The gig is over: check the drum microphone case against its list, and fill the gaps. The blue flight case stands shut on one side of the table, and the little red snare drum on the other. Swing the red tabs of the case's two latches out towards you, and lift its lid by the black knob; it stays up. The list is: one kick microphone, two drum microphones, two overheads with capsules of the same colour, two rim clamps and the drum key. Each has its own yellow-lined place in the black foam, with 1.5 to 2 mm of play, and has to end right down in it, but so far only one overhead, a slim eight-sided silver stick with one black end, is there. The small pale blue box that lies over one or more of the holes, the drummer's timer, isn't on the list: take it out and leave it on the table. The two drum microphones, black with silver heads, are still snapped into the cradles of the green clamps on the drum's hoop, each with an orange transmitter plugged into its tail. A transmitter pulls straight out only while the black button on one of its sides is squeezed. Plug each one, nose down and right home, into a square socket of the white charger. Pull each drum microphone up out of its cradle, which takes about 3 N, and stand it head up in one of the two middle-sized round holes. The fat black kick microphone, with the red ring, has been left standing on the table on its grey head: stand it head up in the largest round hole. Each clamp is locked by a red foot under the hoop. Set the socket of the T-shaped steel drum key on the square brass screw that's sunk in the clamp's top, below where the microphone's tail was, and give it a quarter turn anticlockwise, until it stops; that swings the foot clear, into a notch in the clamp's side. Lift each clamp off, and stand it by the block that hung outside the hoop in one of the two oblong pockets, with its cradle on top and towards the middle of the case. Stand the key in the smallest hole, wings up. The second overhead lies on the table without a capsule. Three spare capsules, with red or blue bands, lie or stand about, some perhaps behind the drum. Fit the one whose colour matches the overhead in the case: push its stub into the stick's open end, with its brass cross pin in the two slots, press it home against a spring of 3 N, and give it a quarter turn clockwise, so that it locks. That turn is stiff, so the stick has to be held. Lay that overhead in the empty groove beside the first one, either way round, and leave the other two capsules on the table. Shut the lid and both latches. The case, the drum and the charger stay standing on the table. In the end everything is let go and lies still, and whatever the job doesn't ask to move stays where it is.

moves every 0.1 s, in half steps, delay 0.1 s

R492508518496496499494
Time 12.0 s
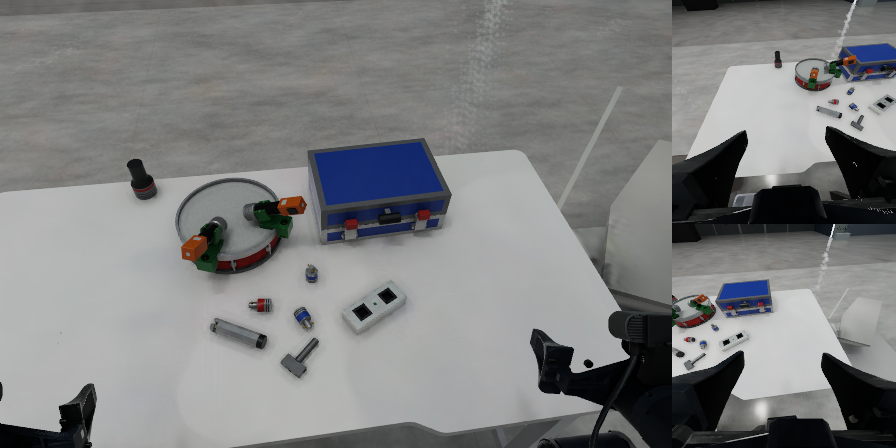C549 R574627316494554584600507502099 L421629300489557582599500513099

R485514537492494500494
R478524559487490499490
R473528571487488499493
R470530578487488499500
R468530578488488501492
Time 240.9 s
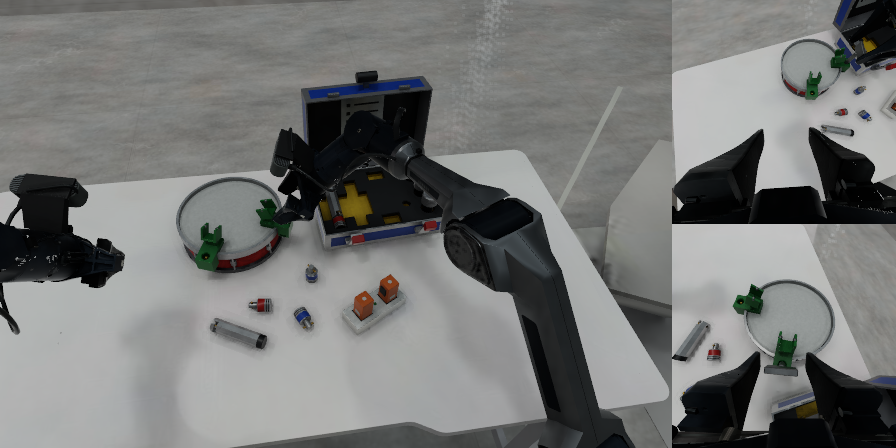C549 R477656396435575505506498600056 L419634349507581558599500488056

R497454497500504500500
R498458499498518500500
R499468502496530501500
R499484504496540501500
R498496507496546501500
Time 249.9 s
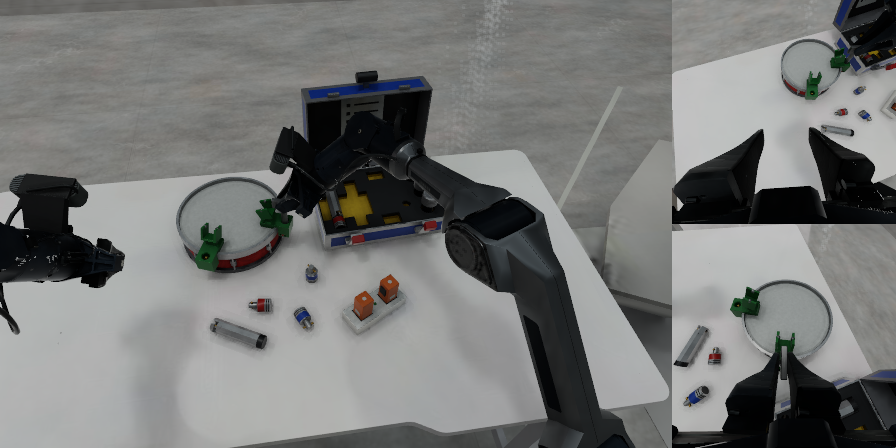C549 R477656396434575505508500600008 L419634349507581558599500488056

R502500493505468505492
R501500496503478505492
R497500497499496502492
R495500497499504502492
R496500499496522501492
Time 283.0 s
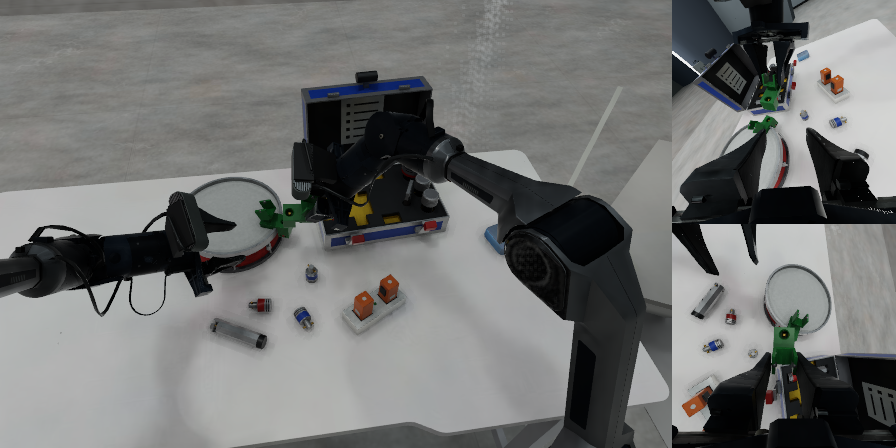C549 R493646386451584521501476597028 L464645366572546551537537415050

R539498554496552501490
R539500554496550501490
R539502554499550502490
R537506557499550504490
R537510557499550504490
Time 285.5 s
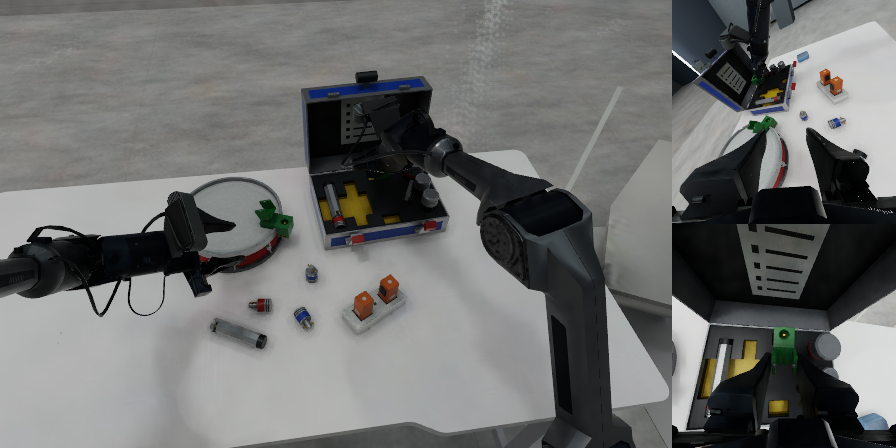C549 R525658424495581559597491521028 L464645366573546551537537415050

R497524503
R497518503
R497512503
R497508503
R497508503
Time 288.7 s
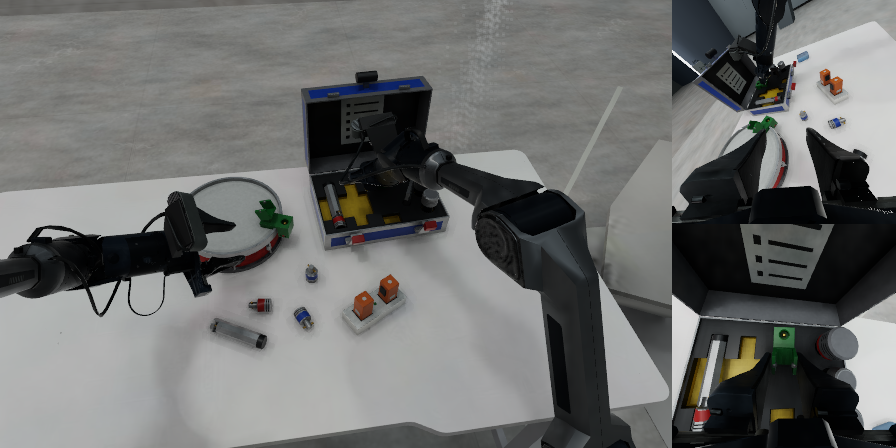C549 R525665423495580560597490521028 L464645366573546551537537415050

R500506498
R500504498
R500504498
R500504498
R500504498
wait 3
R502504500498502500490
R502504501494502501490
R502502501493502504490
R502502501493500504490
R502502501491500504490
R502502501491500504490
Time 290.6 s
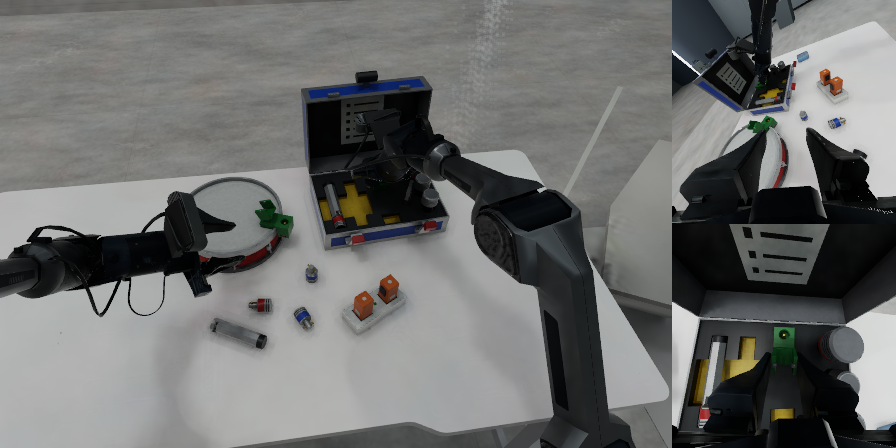C549 R525665424491585553598497521028 L464645366573546551537537415050

R502500501490498502490
R502500501492498502490
R502502500
R502504500
hold
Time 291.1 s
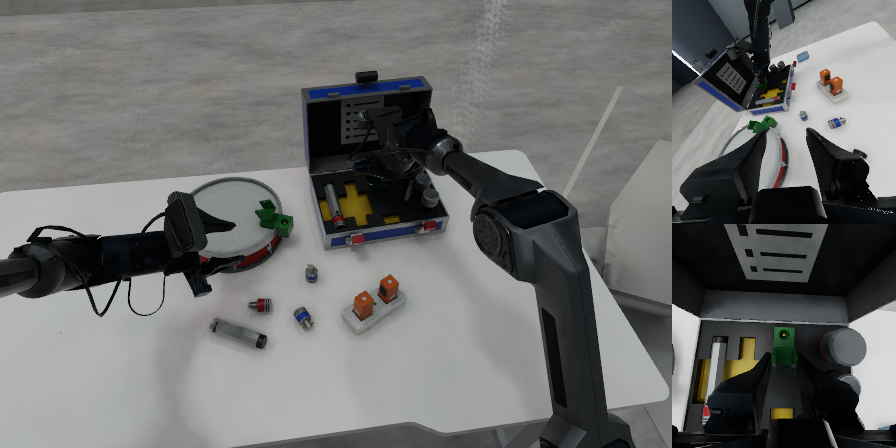C549 R525666425489587549598500521028 L464645366573546551537537415050

hold
hold
hold
hold
hold
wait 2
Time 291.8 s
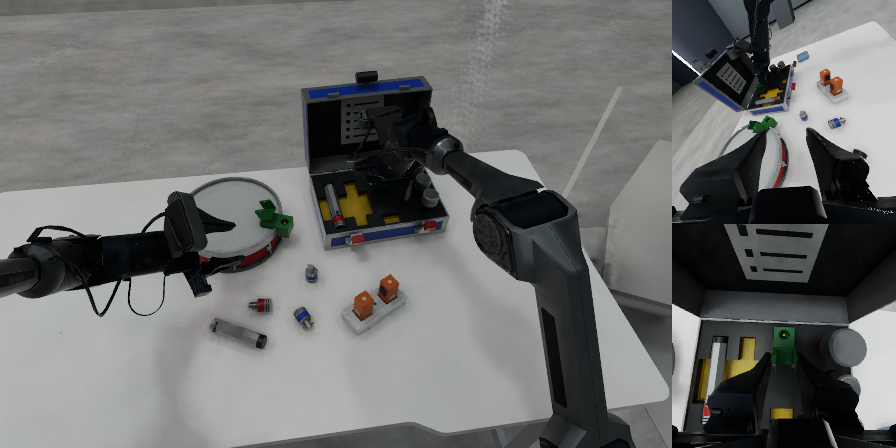C549 R525666425489587548598501521028 L464645366573546551537537415050

hold
R501502498500500500514
R501502498500500500510
R501502498500500500507
hold
R500492502
R500492502
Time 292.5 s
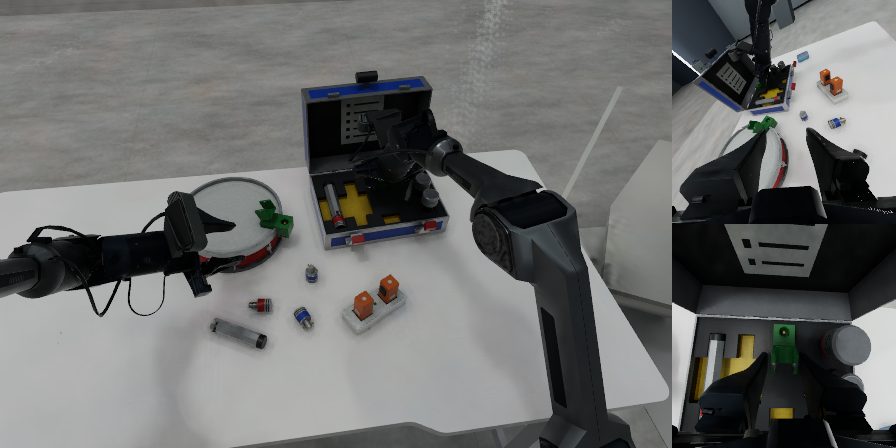C549 R526667424489588547598500521038 L464645366573546551537537415050

R500492502
R499492504
R499490504
R499490504
R499492504
R499494502
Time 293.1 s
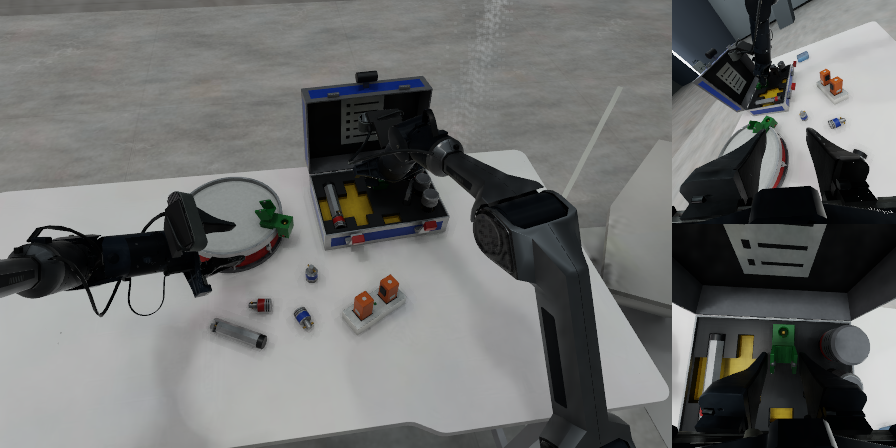C549 R526667424489587548598501521038 L464645366573546551537537415050

hold
hold
R497490497
R496484493
R498468484
R500460475
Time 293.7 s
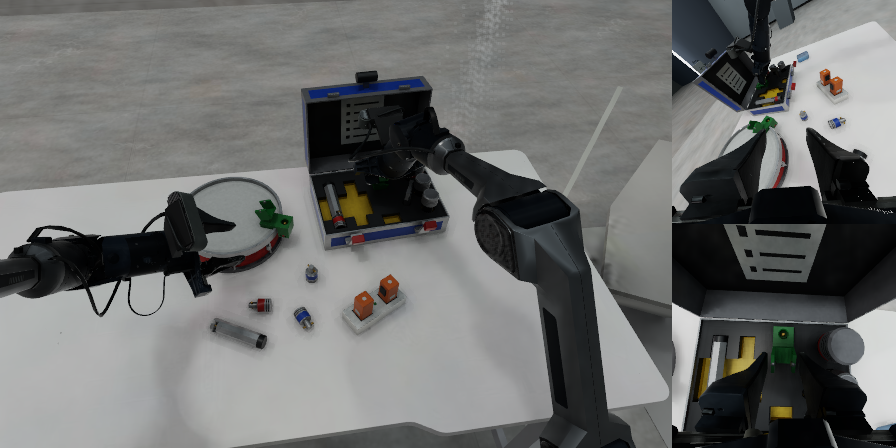C549 R526664424489586549598501521038 L464645366573546551537537415050

R497456466495496497500
R492456461495492497500
R472466456495478495505
R455476452492468494505
R441490449492458492500
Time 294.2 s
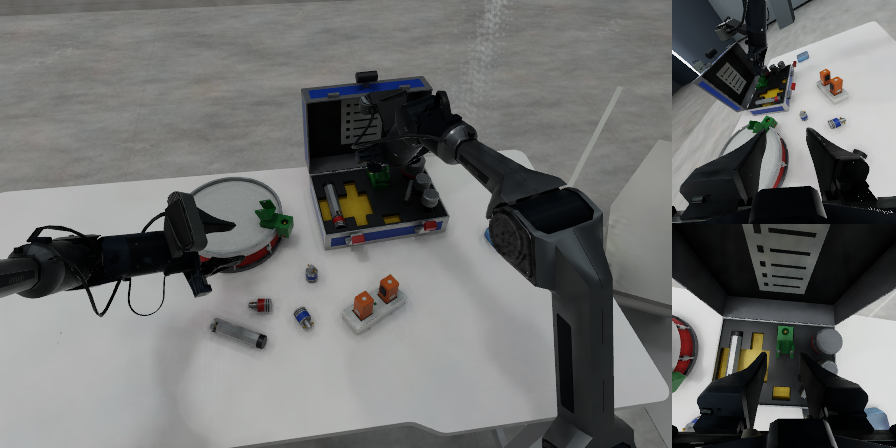C549 R525653420486586550596500527041 L464645366573546551537537415050

R435500449489454490500
R434502451492452492500
R434504453492452492500
R434508453492452494505
R434512453492452494505
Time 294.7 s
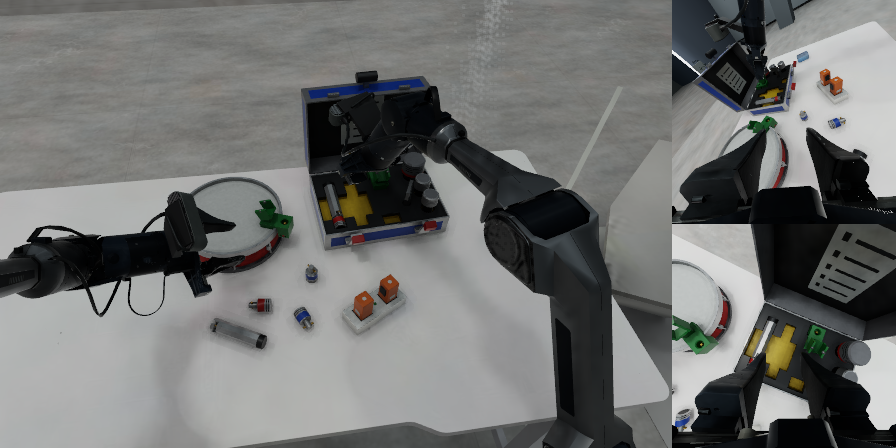C549 R511651411474588539581497559044 L464645366573546551537537415050

R434520453492450494500
R436524452493450496500
R436524452493450496500
R436524452493450498500
R436526452493452498506
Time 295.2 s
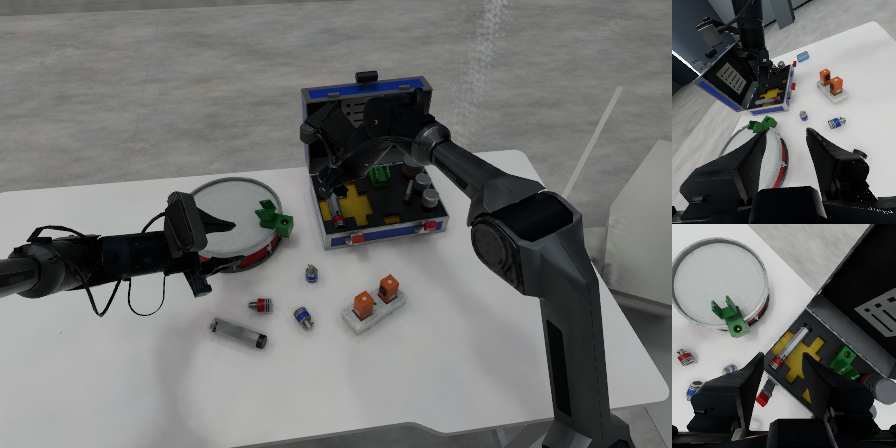C549 R500652404465589528559498581047 L464645366573546551537537415050

R441526455494454500506
R456524464496466499500
R465526470496472499500
R470526473496476499500
R473526474493478498500
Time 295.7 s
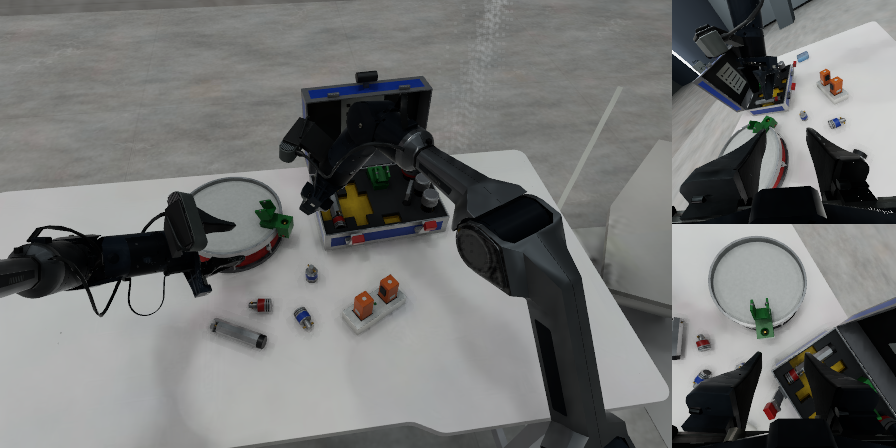C549 R491654399458589518537498593052 L464645366573546551537537415050

R475526475493482498500
R478522477493484498500
R484518479494488500500
R485520481494488500500
R485522481494488500500
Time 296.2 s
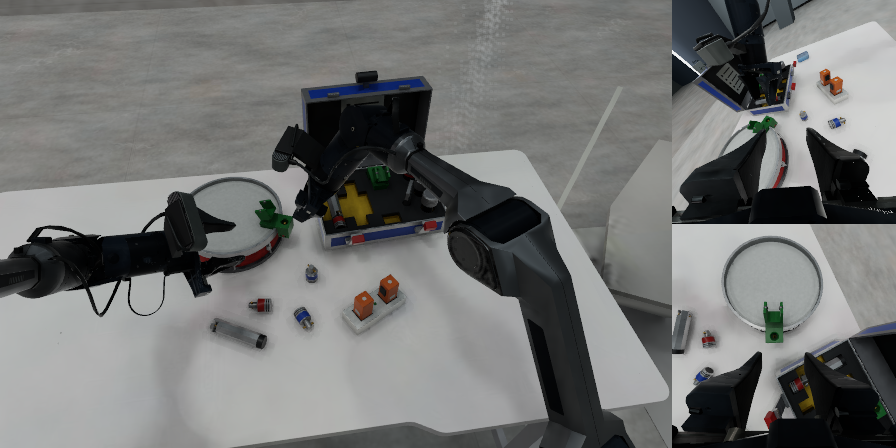C549 R487656396456589513527499596052 L464645366573546551537537415050

R484526479493488498500
R487522481493490498500
R490518484493494498500
R492514485495496497500
R495512487495496497500
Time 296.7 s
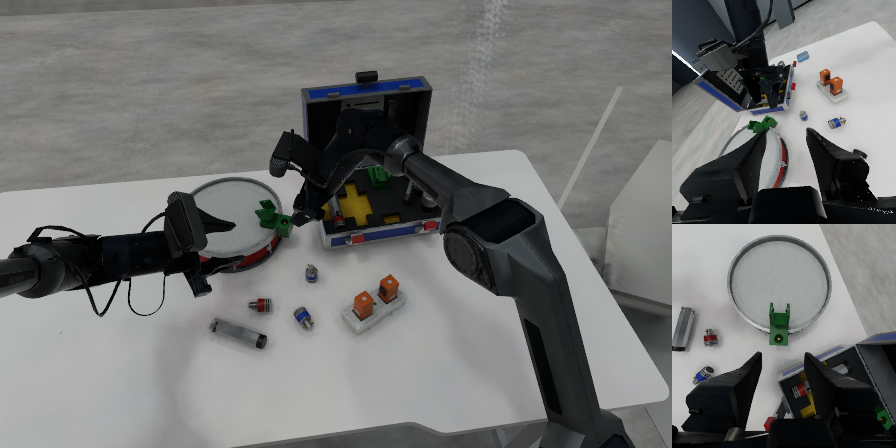C549 R486658395455589511523500597052 L464645366573546551537537415050

R495512487495496497500
R495512487495498497500
R495512489
R498508492
R501506496
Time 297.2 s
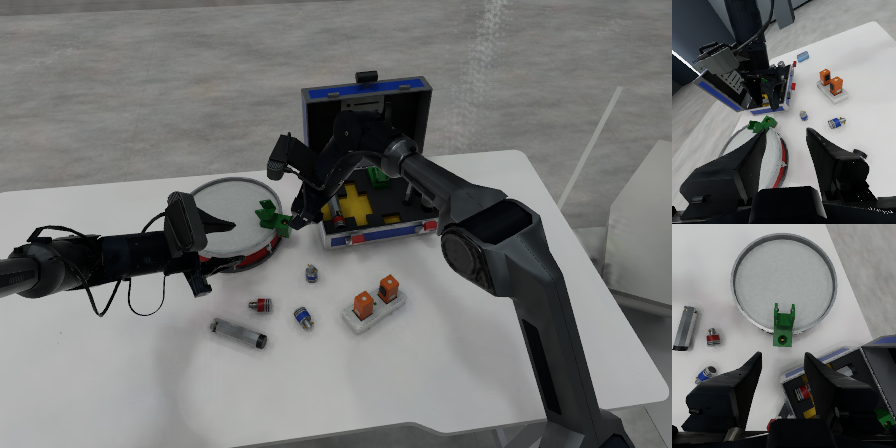C549 R485659394456589509521501598052 L464645366573546551537537415050

R502504500
hold
hold
hold
hold
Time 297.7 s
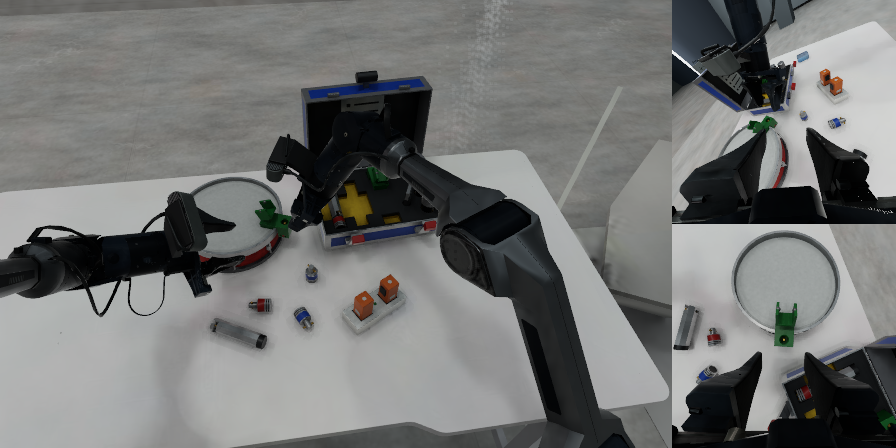C549 R485660394456590508521501598052 L464645366573546551537537415050

hold
R495506503
R487512505500502498500
R481520507501504496496
R479524505
R479522505
R485514508
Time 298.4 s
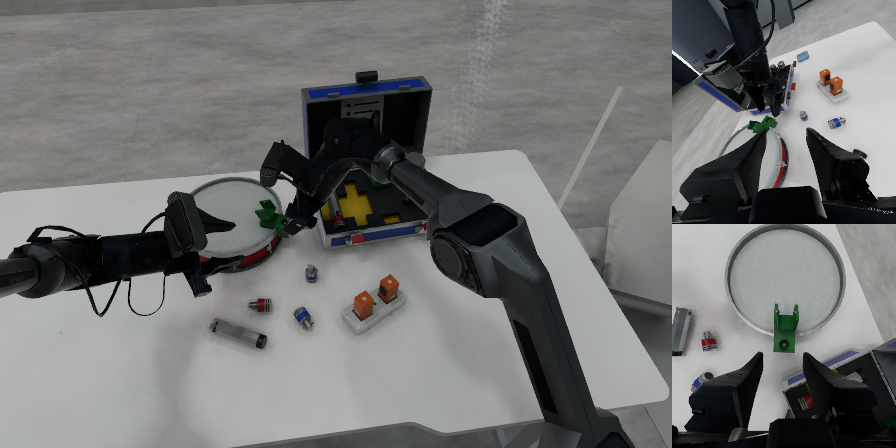C549 R482664394458591508523502597049 L464645366573546551537537415050

R488510509
R490508509
R488508509
R488510509
R490504509
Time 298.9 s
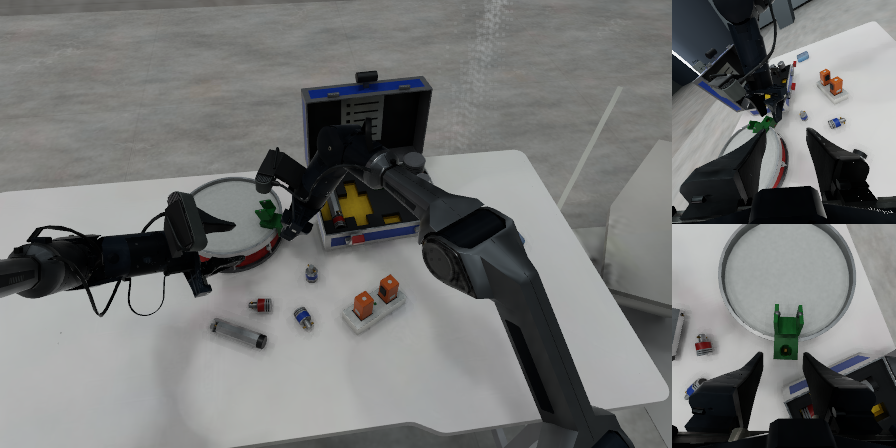C549 R481668394459591507523503597049 L464645366573546551537537415050

R490502509
R490502511
R492500510
R494498508
R494494508504502501460
